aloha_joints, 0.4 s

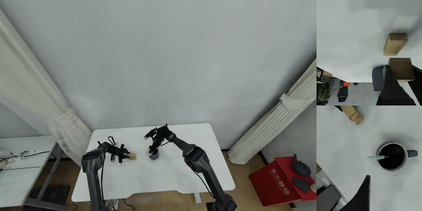R joints 32 137 -113 13 61 -23, 402 20 192, 1 26 -97, 78 -60 -16, 85. L joints 12 143 -85 -48 56 -44, 405 243 65, -1 -63 -78, 100 -1 -1, 28. Camera -43 17 1117, 68 -4 -73, -8 -100 -1
[0.207, 2.489, -1.488, -0.841, 0.982, -0.766, 0.28, 0.566, 2.399, -1.970, 0.222, 1.073, -0.406, 0.85]

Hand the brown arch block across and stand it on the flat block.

[0.209, 2.489, -1.488, -0.841, 0.985, -0.763, 0.12, 0.543, 2.481, -2.069, 0.265, 1.110, -0.797, 0.97]
